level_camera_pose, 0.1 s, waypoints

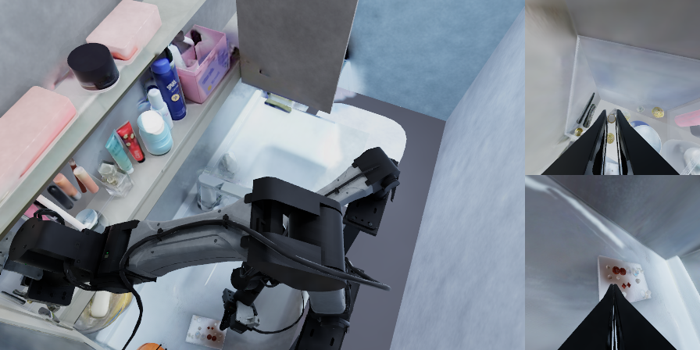R -110 1114 161, -57 48 -66, -78 -56 27, 2. L -383 603 166, -84 54 3, 4 -1 100, 14. Camera 1133, 0 86 51, 100 0 0
R473778290443548434422444527002 L404651291416554503504499600014

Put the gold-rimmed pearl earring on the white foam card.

R473780291443550435421446527002 L404651291416554503504500600004
